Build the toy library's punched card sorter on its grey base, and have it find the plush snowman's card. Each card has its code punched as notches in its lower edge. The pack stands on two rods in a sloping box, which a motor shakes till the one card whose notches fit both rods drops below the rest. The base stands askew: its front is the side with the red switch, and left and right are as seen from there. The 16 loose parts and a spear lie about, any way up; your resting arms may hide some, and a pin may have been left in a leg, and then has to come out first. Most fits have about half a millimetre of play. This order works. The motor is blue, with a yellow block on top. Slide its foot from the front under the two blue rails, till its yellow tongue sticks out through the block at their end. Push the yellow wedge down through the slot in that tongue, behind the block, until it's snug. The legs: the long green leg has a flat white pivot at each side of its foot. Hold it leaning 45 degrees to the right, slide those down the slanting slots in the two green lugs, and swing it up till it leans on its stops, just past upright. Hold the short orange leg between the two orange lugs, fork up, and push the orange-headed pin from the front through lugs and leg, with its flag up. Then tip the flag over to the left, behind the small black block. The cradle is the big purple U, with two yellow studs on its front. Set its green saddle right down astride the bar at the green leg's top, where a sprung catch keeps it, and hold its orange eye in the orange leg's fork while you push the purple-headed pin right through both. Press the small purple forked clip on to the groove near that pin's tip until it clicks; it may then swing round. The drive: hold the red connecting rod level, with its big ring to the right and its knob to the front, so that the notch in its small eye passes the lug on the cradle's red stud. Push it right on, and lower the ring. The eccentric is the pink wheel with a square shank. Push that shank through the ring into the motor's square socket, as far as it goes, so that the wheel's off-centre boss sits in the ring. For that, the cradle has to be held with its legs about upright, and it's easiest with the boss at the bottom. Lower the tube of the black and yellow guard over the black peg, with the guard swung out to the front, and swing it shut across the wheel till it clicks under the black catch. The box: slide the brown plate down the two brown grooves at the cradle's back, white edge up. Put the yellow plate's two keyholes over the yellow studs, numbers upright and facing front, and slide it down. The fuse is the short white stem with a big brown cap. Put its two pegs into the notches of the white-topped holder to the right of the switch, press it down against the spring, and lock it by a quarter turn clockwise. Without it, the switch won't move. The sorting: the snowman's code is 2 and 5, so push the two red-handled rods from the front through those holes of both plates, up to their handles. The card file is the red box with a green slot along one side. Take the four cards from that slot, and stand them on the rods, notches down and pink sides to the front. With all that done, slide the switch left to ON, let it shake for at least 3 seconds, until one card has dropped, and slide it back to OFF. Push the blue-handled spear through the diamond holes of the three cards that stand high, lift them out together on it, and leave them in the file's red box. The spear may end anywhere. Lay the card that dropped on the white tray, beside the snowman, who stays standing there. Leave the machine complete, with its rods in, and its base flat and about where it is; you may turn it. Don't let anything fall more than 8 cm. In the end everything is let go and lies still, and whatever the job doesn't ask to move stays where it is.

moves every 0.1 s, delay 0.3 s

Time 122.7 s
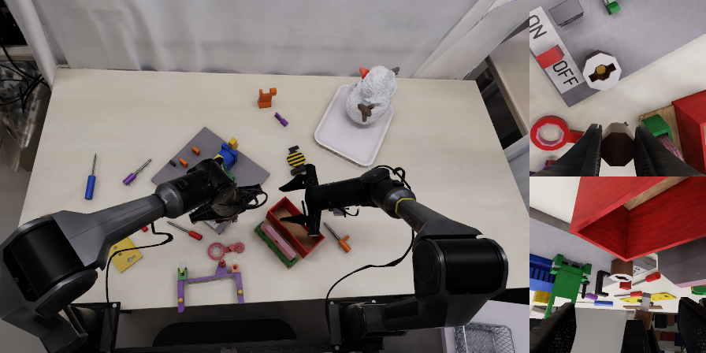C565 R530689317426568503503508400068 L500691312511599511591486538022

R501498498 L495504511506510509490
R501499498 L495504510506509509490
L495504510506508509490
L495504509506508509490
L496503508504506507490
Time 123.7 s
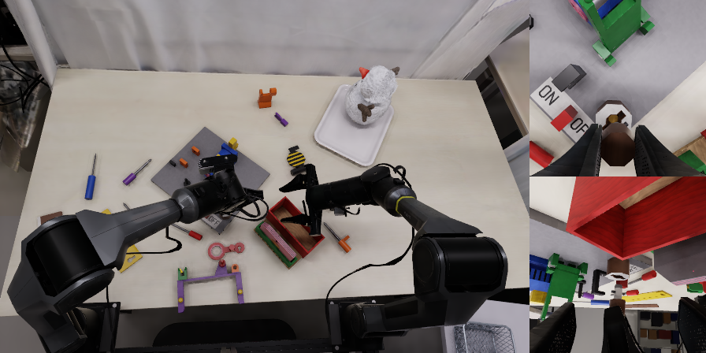C565 R531689316426567502504507400068 L497693318497597525599499517022

hold
hold
hold
hold
hold
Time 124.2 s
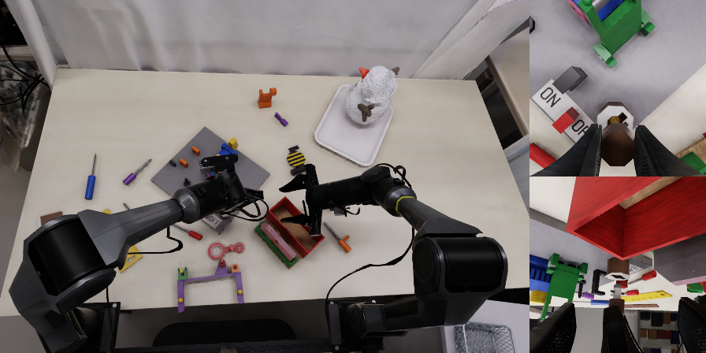C565 R531689316426567501504507400068 L497693319495597525599501516022

L500503500500499500490
L500507500500498500490
L500508500
L501508500
L500507500
L500507500
L500507499
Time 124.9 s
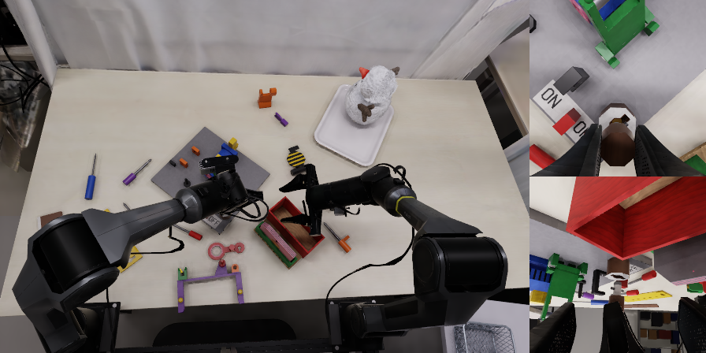C565 R531689316426567501504507400068 L497695319494597525599502517022

L500507499
L500508499
L500509499
L500510499
L500510500
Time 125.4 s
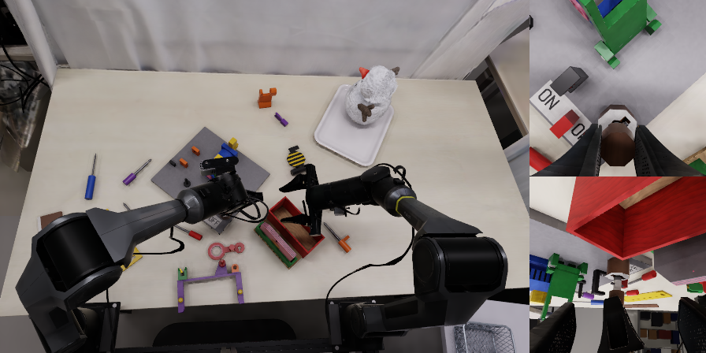C565 R531689316426567501504507400068 L497697319494597525599502517022

L500510500
L500510500
L499509500
L499509499
L499508499
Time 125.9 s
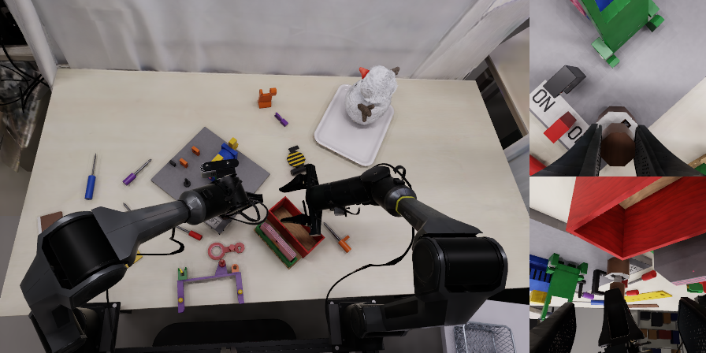C565 R531689316426567501504507400068 L497700319494597525599502517022

L499507500
L499506500
L499506499
L500506500
L499506500
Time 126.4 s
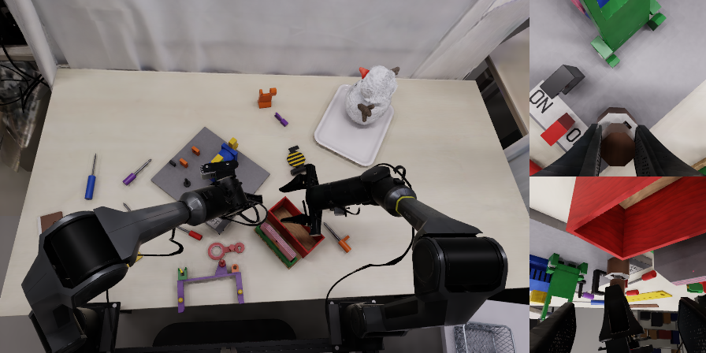C565 R531689316426567501504507400068 L497701319494597525599502517022

L500504500
L500503500
hold
hold
hold
hold
